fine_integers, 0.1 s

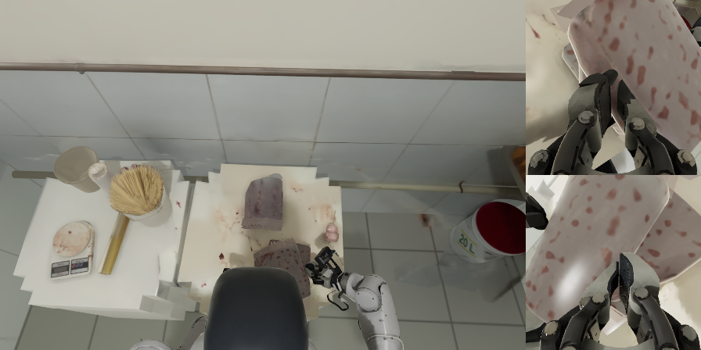R 324 -163 134, 36 80 -48, 71 -57 -42, 0. L 271 19 128, 70 -56 -44, -36 -81 47, 0. Camera 78 -26 1319, 47 3 -88, 4 -100 -1
32433,-16336,13421,-20880,-6997,-8871,0,27111,1888,12805,22404,-1440,11564,0

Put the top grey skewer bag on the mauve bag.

32648,-14777,14036,-20424,-7086,-8871,0,27959,948,13963,21968,-1662,11629,0
